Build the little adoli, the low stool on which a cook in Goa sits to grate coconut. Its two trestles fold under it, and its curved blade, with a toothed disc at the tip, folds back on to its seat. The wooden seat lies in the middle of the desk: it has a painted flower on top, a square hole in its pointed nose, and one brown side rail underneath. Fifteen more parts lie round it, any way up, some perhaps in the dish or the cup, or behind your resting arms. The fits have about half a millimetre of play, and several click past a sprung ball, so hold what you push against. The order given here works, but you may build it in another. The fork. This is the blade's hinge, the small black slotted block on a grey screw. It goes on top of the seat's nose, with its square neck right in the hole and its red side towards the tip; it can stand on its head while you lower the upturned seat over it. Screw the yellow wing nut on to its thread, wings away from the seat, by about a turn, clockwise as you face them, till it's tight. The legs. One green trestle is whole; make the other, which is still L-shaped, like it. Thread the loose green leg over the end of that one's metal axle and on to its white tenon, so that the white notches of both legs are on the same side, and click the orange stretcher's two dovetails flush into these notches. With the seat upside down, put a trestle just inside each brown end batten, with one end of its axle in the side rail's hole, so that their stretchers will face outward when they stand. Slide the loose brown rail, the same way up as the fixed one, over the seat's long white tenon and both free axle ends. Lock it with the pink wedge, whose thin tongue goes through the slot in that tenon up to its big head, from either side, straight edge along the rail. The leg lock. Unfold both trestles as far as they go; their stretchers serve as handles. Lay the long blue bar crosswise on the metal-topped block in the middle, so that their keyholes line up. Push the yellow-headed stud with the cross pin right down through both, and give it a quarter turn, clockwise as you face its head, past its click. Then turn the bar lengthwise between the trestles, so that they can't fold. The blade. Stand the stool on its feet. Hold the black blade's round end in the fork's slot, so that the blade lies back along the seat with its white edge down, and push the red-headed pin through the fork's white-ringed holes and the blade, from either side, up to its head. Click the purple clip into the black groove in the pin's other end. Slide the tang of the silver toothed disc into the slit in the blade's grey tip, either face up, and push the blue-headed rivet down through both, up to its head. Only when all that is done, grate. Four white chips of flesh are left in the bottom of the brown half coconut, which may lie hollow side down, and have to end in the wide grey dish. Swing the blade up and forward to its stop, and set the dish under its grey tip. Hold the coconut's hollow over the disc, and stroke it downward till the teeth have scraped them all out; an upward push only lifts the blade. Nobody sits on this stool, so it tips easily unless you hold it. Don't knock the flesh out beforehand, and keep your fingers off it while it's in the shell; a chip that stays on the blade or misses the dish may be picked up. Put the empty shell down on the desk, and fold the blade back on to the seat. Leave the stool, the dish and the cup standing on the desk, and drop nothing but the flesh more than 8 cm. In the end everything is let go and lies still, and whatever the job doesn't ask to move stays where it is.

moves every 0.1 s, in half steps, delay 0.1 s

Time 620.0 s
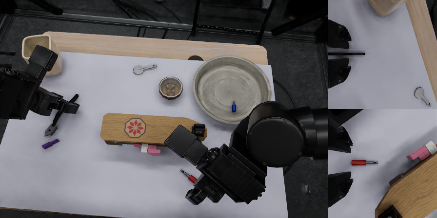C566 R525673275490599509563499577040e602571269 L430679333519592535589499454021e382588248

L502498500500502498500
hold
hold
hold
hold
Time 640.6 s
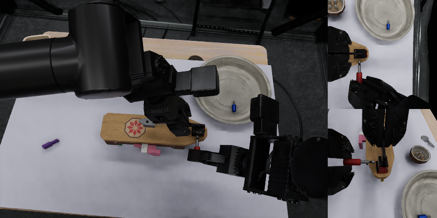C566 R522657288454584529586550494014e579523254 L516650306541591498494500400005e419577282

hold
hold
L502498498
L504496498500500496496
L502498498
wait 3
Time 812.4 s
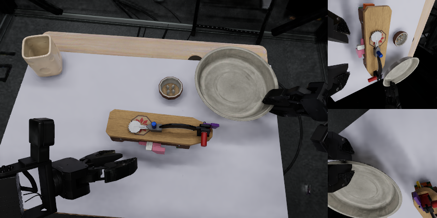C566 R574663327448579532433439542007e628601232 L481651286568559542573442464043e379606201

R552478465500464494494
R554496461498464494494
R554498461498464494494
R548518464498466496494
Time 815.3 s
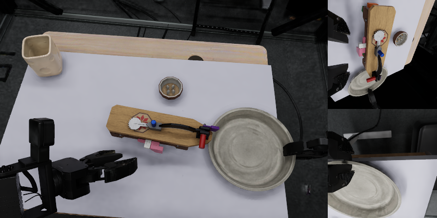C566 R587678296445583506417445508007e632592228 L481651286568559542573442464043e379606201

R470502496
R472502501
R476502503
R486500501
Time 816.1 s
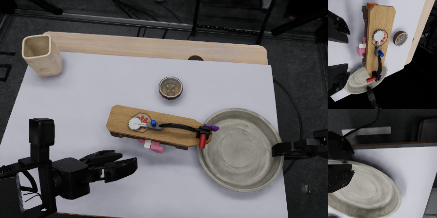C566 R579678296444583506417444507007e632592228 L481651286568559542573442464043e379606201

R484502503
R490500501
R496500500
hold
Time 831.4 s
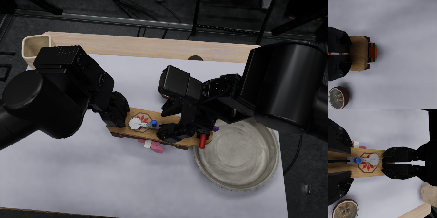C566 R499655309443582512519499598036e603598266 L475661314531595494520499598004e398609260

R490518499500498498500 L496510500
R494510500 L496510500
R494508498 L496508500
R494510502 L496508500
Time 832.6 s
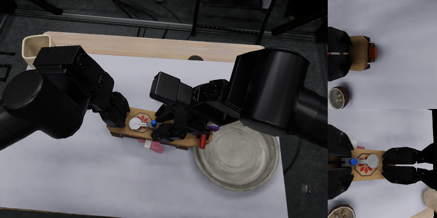C566 R496660309444582511518499598023e600601267 L475661314531595494520499598004e398609260

L496510500
L496510500
L496508500
L496508500
L496510500
L496510500
L496508500
L496508500
L496510500
L496510500
L496508500
L496508500
R500500500500500500495 L496510500
R500500500500500500495 L496510500
R500500500500500500495 L496508500
R500500500500500500495 L496508500
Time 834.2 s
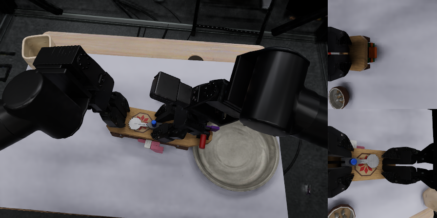C566 R496660309444582511518499598018e600601267 L475661314531595494520499598004e398609260

R500500500500500500495 L496510500
R500500500500500500495 L496510500
R500500500500500500495 L496508500
R500500500500500500508 L496508500
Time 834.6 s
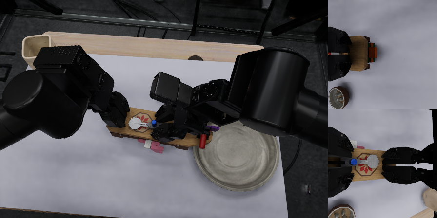C566 R496660309444582511518499598018e600601267 L475661314531595494520499598004e398609260

L496510500
L496510500
L496508500
L496508500
L496510500
L496510500
L496508500
R500470502501500514500 L496508500
R502440504504498530500 L496510500
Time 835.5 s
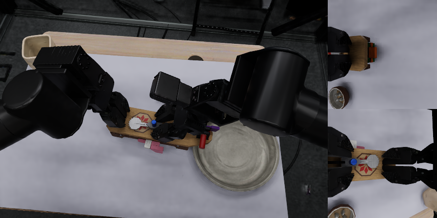C566 R496658309441580511517500598018e603601264 L475661314531595494520499598004e398609260

R510426504506500536500 L496510500
R514428499506500534500 L496508500
R522430495506500532500 L494508500
R530434494506500534500 L494510500
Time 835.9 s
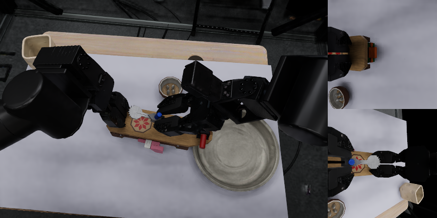C566 R499643309423562513517500599018e615601253 L475661314531595495520499598004e398609260

R538440492506500534500 L496510500
R546446492504502534500 L496508500
R552454493504502532500e544506418 L494508500
R559460491504500532500e536504422 L494510500
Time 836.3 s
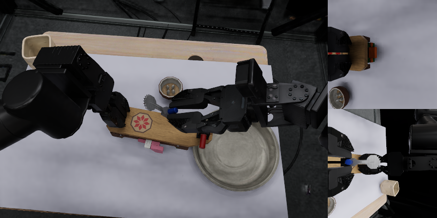C566 R508631307410540515517500599018e626600238 L475661314531595495520499598004e398609260

R565470491506500534500 L496510500
R568478493504502534500 L496508500
R571492490502502532500 L494508500
R573496492504502532508 L494510500
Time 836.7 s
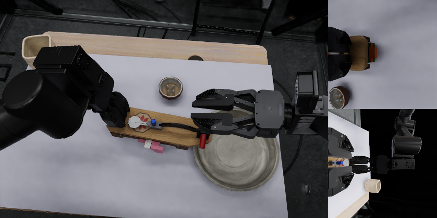C566 R520624305402516516516499599016e631600225 L475661314531595495520499598004e398609260

R575508492502502532500 L496510500
R575518492502504532500 L496508500
R546518498501504518508 L494508500
R538522498499502516500 L494510500
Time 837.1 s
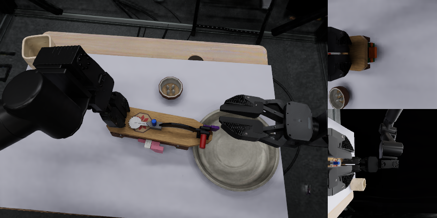C566 R532625303401496517517499599015e632602220 L475661314531595495520499598004e398609260

R540514496503500522500 L496510500
R542526498501502520508 L496508500
R526518499499502510500 L494508500
R520514501502502508500 L494510500
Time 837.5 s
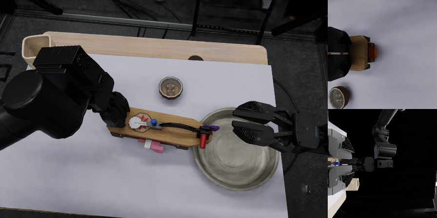C566 R539628302403483516516500599013e630608219 L475661314531595495520499598004e398609260

R520512499501500510508e488530495 L496510500
R518516501499502510500 L496508500
R516508503502502508500 L494508500
R514508501502502506508 L494510500
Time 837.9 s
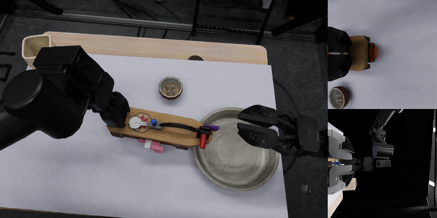C566 R543630301404477516516500599012e628612218 L475661314531595495520499598004e398609260

R514508503500502506500 L496510500
R514510501500500508500 L496508500
R512510501502500508508 L494508500
R508508502 L494510500
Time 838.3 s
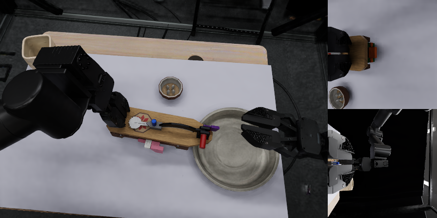C566 R545632301405471515516500599010e626615218 L475661314531595495520499598004e398609260

R504502502 L496510500
R504498502500502500508 L496508500
L494508500
L494510500
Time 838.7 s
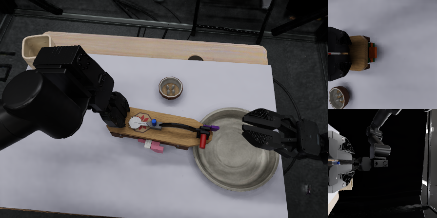C566 R546632301406471516517500599009e626616218 L475661314531595495520499598004e398609260

R500500500500500500508 L496510500
R500500502 L496508500
R500500502 L494508500
R502500500500500500527 L494510500
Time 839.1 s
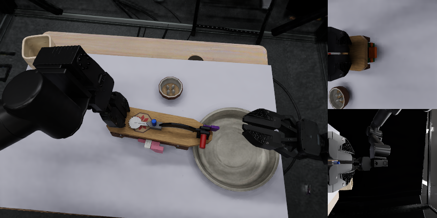C566 R546632301406471516517500599007e626616218 L475661314531595495520499598004e398609260

R502498500500500500528 L496510500
R502498502500500500522 L496508500
R500500502500500500509 L494508500
L494510500
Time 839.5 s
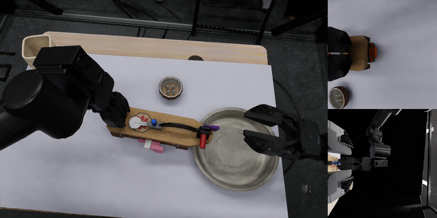C566 R546632301405471516517500599033e626616218 L475661314531595495520499598004e398609260

L496510500
L496508500
L494508500
L494510500
L496510500
L496508500
L494508500
L494510500
L496510500
L496508500
L494508500
R480508503497500486500 L494510500
R460518506496500470500 L496510500
R452516506496500464500 L496508500
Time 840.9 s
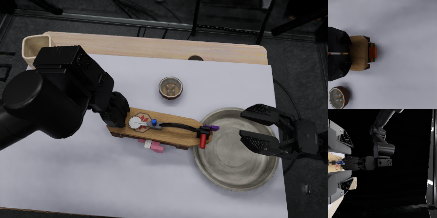C566 R543634302404479517517500599034e627614219 L475661314531595495520499598004e398609260

R450514505494500464500 L494508500
R448514503494498464500 L494510500
R448514503496498464500 L496510500
R450514505496498464500 L496508500
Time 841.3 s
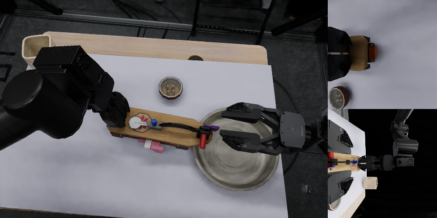C566 R533639303402507518518501598034e630606220 L475661314531595495520499598004e398609260

R450512505496498464500 L494508500
R448512505496498464500 L494510500
R446512503496498464500 L496510500
R446512503496498464500 L496508500
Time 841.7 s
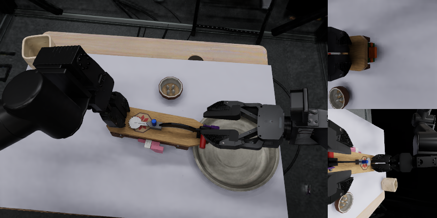C566 R522645305409538516518501598034e629603228 L475661314531595495520499598004e398609260

R448510505496498464500 L494508500
R448510507496498464500e458522574 L494510500
R450512507498498464500e448520585 L496510500
R452508508498498468500 L496508500
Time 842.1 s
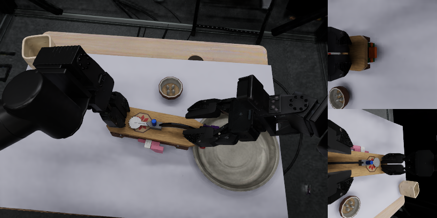C566 R512649306422561513517501598034e622605241 L475661314531595495520499598004e398609260

R462508508497498474500 L494508500
R470508506497500478500 L494510500
R486504505499500488500 L496510500
R486502503501500490500 L496508500
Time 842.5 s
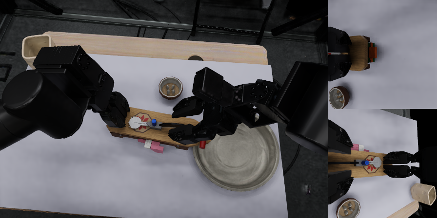C566 R505651307432573511516500599034e612606254 L475661314531595495520499598004e398609260

R488508505499502488500 L494508500
R482504501499500490500 L494510500
R488504505499500490500 L496510500
R488504503499500490500 L496508500
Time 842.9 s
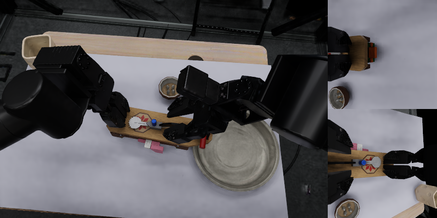C566 R503652308438578511517500599034e607606259 L475661314531595495520499598004e398609260

R486504503499500490500 L494508500
R488506501499500490500 L494510500
R494502502 L496510500
Re502490504 L496508500
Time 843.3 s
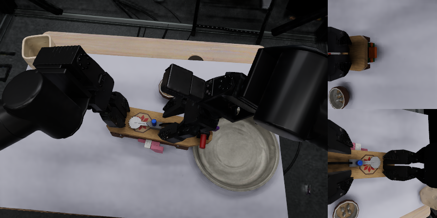C566 R501653308443582510517500599034e601605264 L475661314531595495520499598004e398609260

Re506490500 L494508500
L494510500
L496510500
L496508500
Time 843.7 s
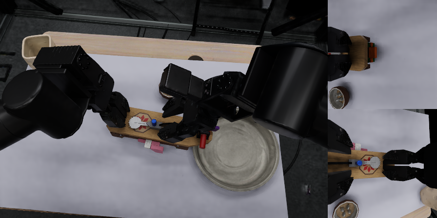C566 R501653308444582510517500599034e601603265 L475661314531595495520499598004e398609260

L494508500
L494510500
R494510502 L496510500
R488520503 L496508500
R486524501 L494508500
R488522499 L494510500
R490516501 L496510500
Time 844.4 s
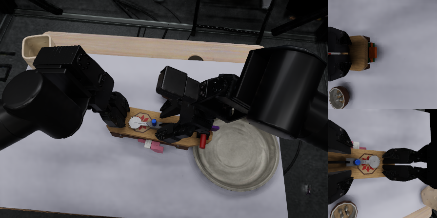C566 R499656309444582510517500599034e600604265 L475661314531595495520499598004e398609260

R494510500e502490502 L496508500
R494510502500500500490e502488504 L494508500
R496510506502500500490 L494510500
R494512502502500500492 L496510500
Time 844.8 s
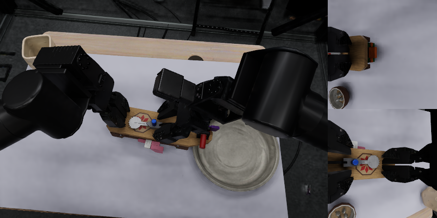C566 R497658309443582510517500599030e600604266 L475661314531595495520499598004e398609260

R492512500 L496508500
R494510498 L494508500
R498504500 L494510500
L496510500
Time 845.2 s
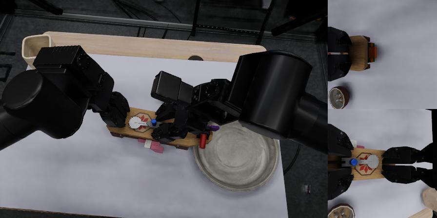C566 R496660309443582510517499599024e599605266 L475661314531595495520499598004e398609260

L496508500
L494508500
L494510500
L496510500
L496508500
L494508500
L494510500
R498500500500500500494 L496510500
R498500500500500500494 L496508500
R500500500500500500488 L494508500
R502500500500500500489 L494510500
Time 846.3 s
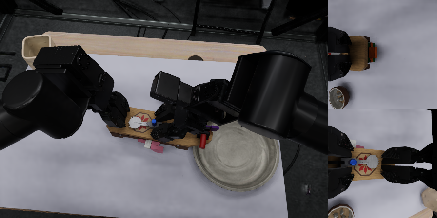C566 R496660309443582510517499599019e599605266 L475661314531595495520499598004e398609260

R502500500500500500490 L496510500
R502500500500500500494 L496508500
R502500500500500500494 L494508500
R502500500500500500494 L494510500
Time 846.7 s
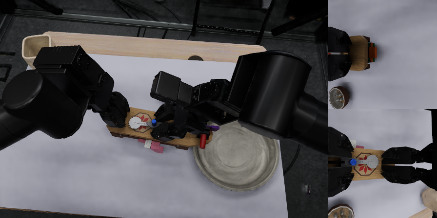C566 R496660309443582510517499599018e599605266 L475661314531595495520499598004e398609260

R502502500500500500504 L496510500
R500502500 L496508500
R500502500 L494508500
L494510500
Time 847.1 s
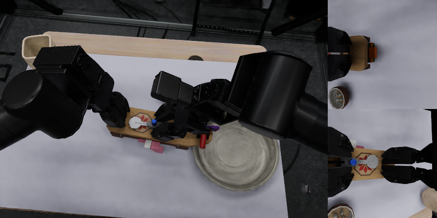C566 R496660309443582510517499599018e600605265 L475661314531595495520499598004e398609260

L496510500
L496508500
L494508500
R500484500500500506506 L494510500
R500468502501500514500 L496510500
R502450502503500522500 L496508500
R504442500505500526500 L494508500
R512434499504500530500 L494510500
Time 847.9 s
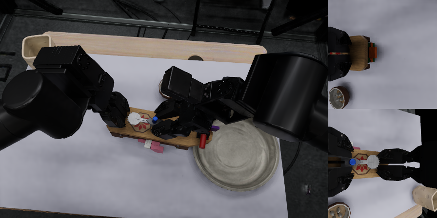C566 R496654309434575511517500599018e605605261 L475661314531595495520499598004e398609260

R518430497506500532500 L496510500
R528432497506500534500 L496508500
R534436494506500534500 L494508500
R542442494506502532500 L494510500
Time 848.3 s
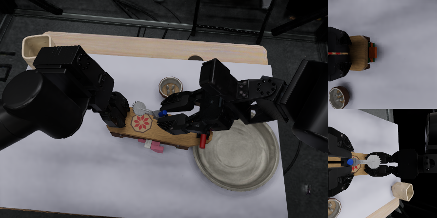C566 R500640309419557513516500599018e617605249 L475661314531595495520499598004e398609260

R548446492506500532500 L494510500
R555456491504500532500 L494508500
R561462491504502532500e536500424 L494508500
R565472491504502532500e528500427 L494510500
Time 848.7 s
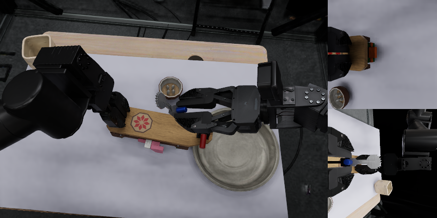C566 R510629307407535515516500599018e626604234 L475661314531595495520499598004e398609260

R567480491504502532500 L494510500
R571490492504502532500 L494508500
R573498492504500532500 L494508500
R573508492502500532500 L494510500
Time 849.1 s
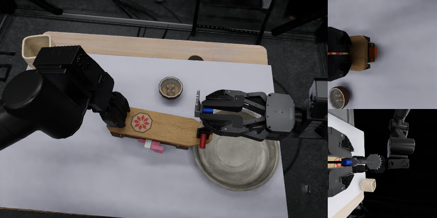C566 R523624304402511516516499599018e631604222 L475661314531595495520499598004e398609260

R571516492502502530500 L494510500
R542516496501502518500 L494508500
R534520498501502516500 L494508500
R538520494503502518500 L494510500
